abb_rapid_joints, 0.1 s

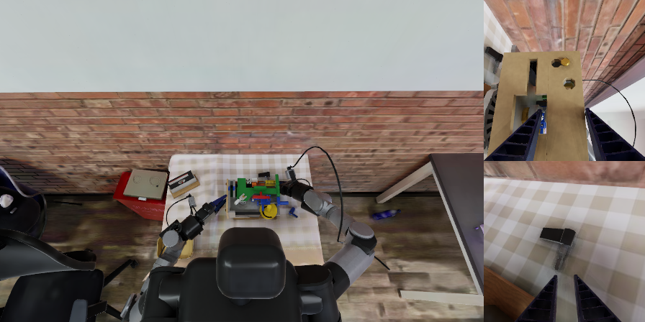R joints -46 -59 63 -75 66 -16 62, 513 -201 56, 59 51 -62, 44 -85 -29, 21. L joints 11 30 -13 -117 115 26 93, 371 69 230, 71 -70 0, 0 0 100, 52. Camera 25 -4 1296, 45 0 -89, -1 -100 0
T_ROB_R: MoveAbsJ [-46.2,-58.6,62.8,-75.4,66.3,-16.2,62.1], vmax, fine, tool0;
T_ROB_R: g_MoveTo 21.3;
T_ROB_L: MoveAbsJ [10.6,30.0,-12.9,-116.9,115.2,26.5,92.5], vmax, fine, tool0;
T_ROB_L: g_MoveTo 51.6;

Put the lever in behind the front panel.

T_ROB_R: MoveAbsJ [-46.0,-57.7,63.0,-75.0,66.4,-15.3,62.3], vmax, fine, tool0;
T_ROB_R: g_MoveTo 21.1;
T_ROB_L: g_MoveTo 50.7;
